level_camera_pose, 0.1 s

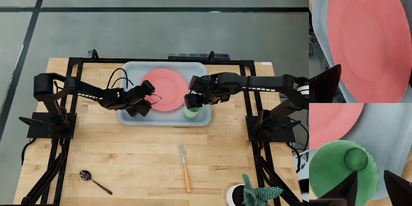R 214 926 411, -14 98 18, 97 9 24, 29. L -24 977 463, 58 67 46, -52 74 -42, 73. Camera 1043, 0 92 40, 100 0 0
R553732353486598518597509524029 L494744366558567546448574458073

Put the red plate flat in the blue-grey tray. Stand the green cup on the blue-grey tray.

R553728352486598517597509525030 L494746366558567546448574458079
